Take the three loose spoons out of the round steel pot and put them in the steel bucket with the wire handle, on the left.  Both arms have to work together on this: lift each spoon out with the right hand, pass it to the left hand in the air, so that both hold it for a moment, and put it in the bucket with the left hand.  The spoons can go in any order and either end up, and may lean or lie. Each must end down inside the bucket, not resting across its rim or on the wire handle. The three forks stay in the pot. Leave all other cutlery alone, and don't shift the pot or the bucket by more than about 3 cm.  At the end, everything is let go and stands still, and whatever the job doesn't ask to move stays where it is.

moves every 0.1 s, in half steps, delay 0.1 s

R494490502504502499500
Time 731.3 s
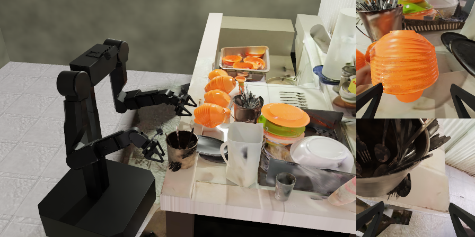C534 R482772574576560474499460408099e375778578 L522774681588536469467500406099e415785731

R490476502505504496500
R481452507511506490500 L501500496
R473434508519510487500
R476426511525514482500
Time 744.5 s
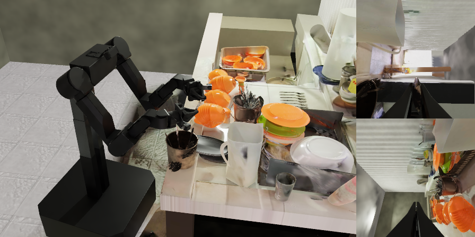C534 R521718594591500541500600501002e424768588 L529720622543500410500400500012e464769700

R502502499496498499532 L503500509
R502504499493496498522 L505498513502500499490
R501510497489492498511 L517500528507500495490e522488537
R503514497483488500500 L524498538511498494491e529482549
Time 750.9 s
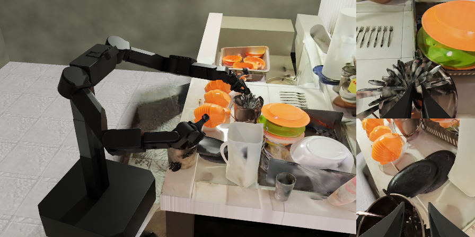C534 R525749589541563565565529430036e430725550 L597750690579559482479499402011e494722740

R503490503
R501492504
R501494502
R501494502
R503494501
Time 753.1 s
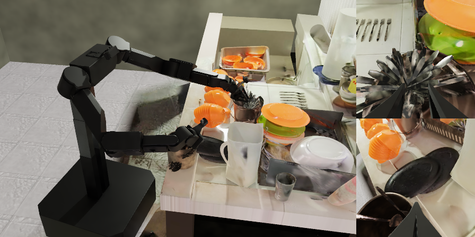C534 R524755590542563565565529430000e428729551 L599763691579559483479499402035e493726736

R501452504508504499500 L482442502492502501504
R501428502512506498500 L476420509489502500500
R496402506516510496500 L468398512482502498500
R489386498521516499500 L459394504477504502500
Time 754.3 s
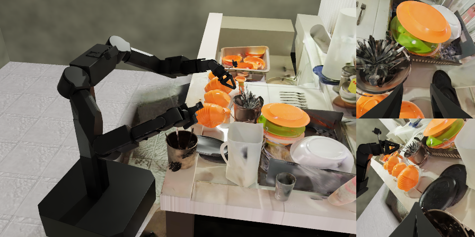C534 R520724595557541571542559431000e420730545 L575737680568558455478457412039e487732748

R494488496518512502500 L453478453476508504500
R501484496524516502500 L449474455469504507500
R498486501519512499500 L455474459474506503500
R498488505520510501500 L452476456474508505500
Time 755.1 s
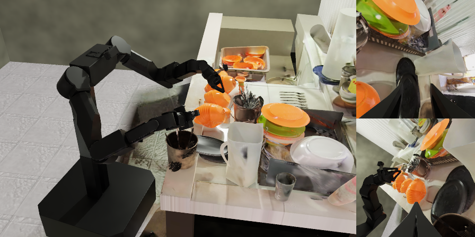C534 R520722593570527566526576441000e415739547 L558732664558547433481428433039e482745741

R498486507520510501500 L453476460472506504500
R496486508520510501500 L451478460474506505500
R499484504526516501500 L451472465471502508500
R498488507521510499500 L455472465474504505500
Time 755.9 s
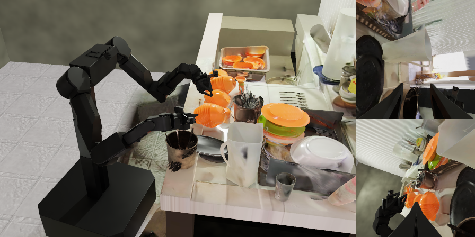C534 R521721593582514555512591460000e413748553 L540727647550526417489407465039e473761725

R501484504528516500500 L454476468471504508500
R498488507520508501500 L463478475478504504500
R497488510520508501500 L466484478482502504500
R499486498522514501500e507532538 L470482483481500505500
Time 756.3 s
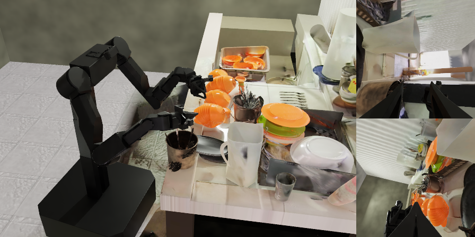C534 R521720593587508548506596472000e414754558 L532724640546515413494402479039e468767715

R498488505521510499500e506534540 L474482486482502502500e470522458
R498492507519510499500 L472486481484504504500
R499490498518512502500 L482488492486498503500
R497486499519510499500 L485486495488498502500
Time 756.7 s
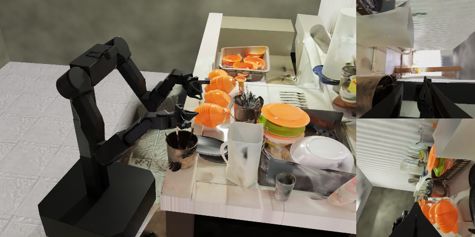C534 R522720593591505541502599483000e415759564 L527723636544508411497401490039e463771708

R498488505515506499500 L488490496492500501500
R499494503513506500500 L489488500492500501500
R497492499513506500500 L489490500492500501500
R498492501515506501500 L488490496490500502500
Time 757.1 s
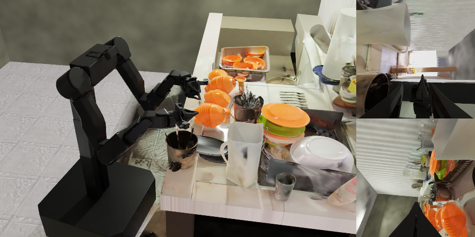C534 R522719593594502535501600491000e416761569 L525722634544504410499400494039e461772704

R499492503513504500500 L490492497492500501500
R499492503510504498500 L492492501494500500500e497502510
R498496501511504500500 L495492504e501502515
R498496501508502499500 L498496507
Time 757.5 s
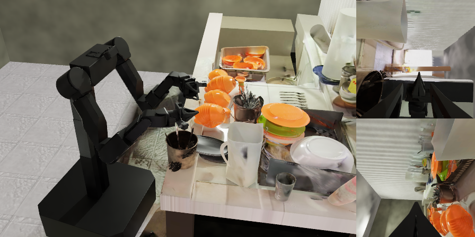C534 R522718593595501531500600497000e417763572 L523720632543500410501400500039e459773702

R498494501 L501498508
R497496499 L501498508
R497496499 L501498508
R497496499 L501498508
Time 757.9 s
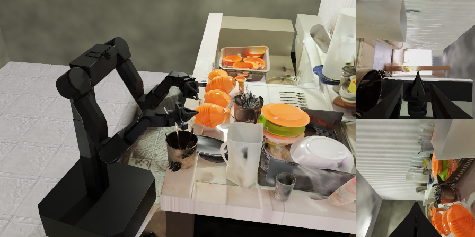C534 R522718594595501531500600498000e418764573 L522720632543500410501400501039e459773702

L500500506
L499500504
hold
hold
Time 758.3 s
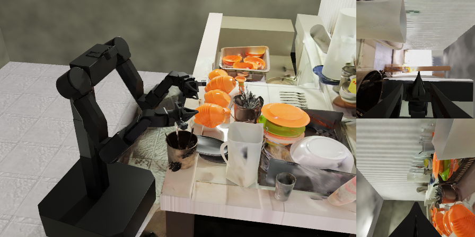C534 R521718594595500531501600499000e418764573 L522720633543500410500400500039e459773703

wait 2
R500504500497498503528
R497506499493498505528
R497512497482498509521
R495516498473498514500
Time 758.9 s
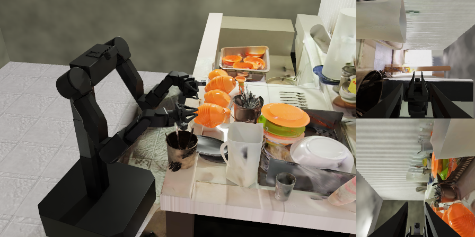C534 R521719594595502532498600499026e417763572 L522720633543500410500400500039e459773703

R493522492464498517500
R492508490459496515500
R491508493457494516500
R492512490459496515500
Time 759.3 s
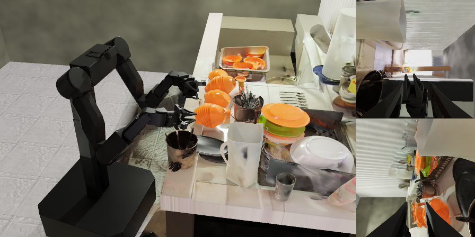C534 R519727595592523533484596478027e416757564 L522720633543500410500400500039e459773703

R492514490459496515500
R490516491459496517500
R491514488457496518500
R493512488457496518500
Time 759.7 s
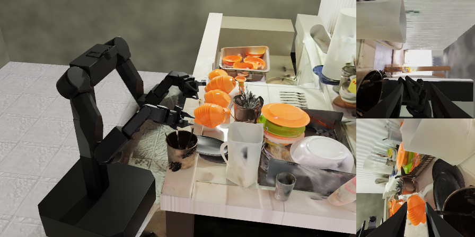C534 R517733595586543528473584454027e418746554 L522720633543500410500400500039e459773703

R493514488459496517500e520430467
R493516486459496517500e520432473
R491520488459496517500
R492518484457496518500
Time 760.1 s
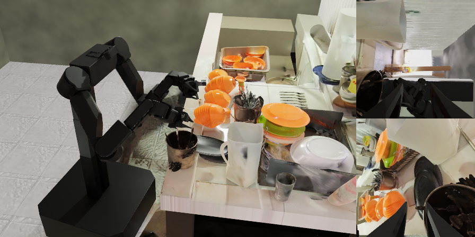C534 R514739595577561519464565433027e422734549 L522720633543500410500400500039e459773703

R491514482459496517500
R492514479459496517500
R492518477459498517500
R494518477457498518500
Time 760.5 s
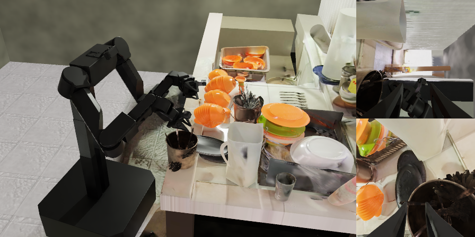C534 R512744595567574505461541418027e428720547 L522720633543500410500400500039e459773703

R496518478459498517500
R502518476462498514500
R508524480468498512500
R511528483474498510500
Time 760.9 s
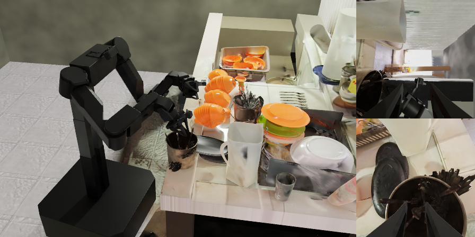C534 R509750593557581488460515410027e434708548 L522720633543500410500400500039e459773703

R517524481481500507500
R520516478488502502500
R520508478491504499500e507506506
R517504481493502498500e504508505
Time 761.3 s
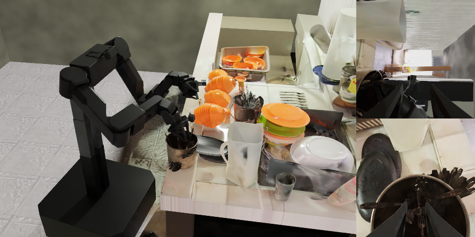C534 R511756591553583481461504408027e437706551 L522720633543500410500400500039e459773703

R510510488
R506518487496502501500
R508516486494502500500
R510512488494502500500
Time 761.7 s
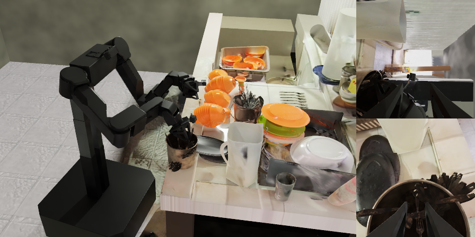C534 R512758590553582480461503408027e438707552 L522720633543500410500400500039e459773703

R509512488
R506512487
R503510486
R504508488
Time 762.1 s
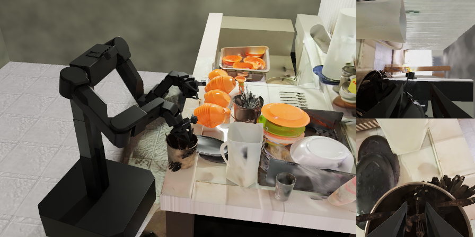C534 R513759590553582480461502408027e438708552 L522720633543500410500400500039e459773703

R504504488
R504504488
R503502490
R503502490
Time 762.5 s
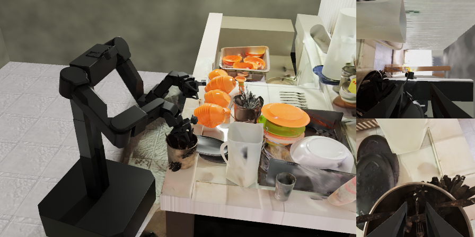C534 R513759590553582479461502408027e438708552 L522720633543500410500400500039e459773703

R502504493
R502500495
hold
hold
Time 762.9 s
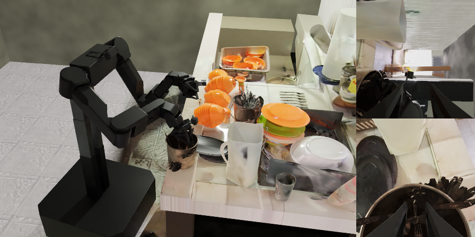C534 R514760589553582478460501408027e439709552 L522720633543500410500400500039e459773703

hold
R504512499
R510522498500502500500
R506522498
R504520501
R508514497
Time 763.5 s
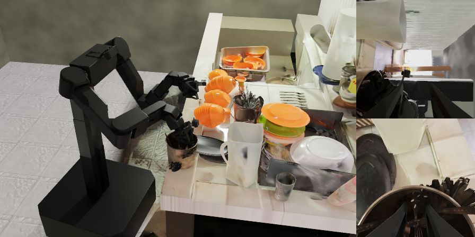C534 R515763589552582477460500408027e439711553 L522720633543500410500400500039e459773703

R508516497500504500500
R504512499
R506508500
R506510498
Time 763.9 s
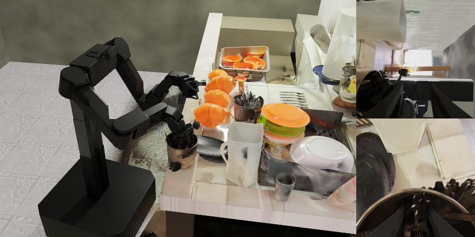C534 R516766589552582476459500409027e440712554 L522720633543500410500400500039e459773703

R505512496
R504508501502500499496
R506502500
R506498498502502499474
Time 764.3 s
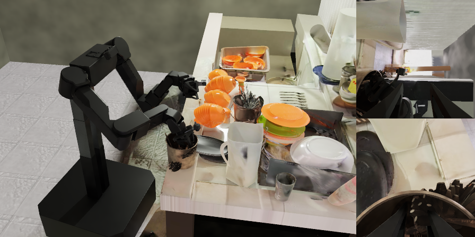C534 R516768588552582476459499409025e440714555 L522720633543500410500400500039e459773703

R504498499502502499477
R503496501502502499491
R501498502502502499493
R503496501501500497493
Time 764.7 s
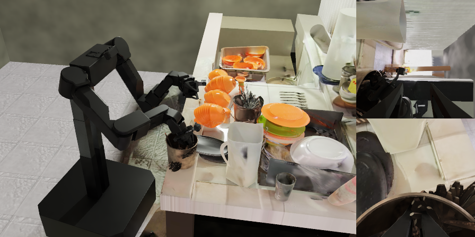C534 R517769588552582476459499409008e440714555 L522720633543500410500400500039e459773703

R500496500502500499493
R499498498
hold
hold
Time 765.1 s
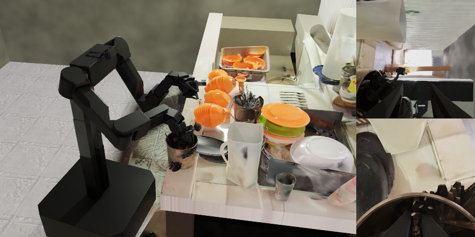C534 R517768588552582476459500409008e440714555 L522720633543500410500400500039e459773703

hold
R499490498 L501502502499500498500
R502480499499500498493 L501502502499500496500
R506454498498500494493 L501508502497498492500
R506432500498498490493 L499514504498498488500
R513406502498496484493 L498522505500498489500e481514528
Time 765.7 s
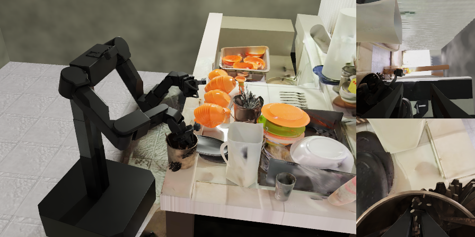C534 R516766589552582476458500409008e440713555 L522718633544495410493400502039e458774704

R509402495498496484493 L499522504500498487500e484512531
R505412492498496484493 L499520503500500487500
R506412493498496484493 L497526499500500489500
R507410495500496483493 L499524498500500487500
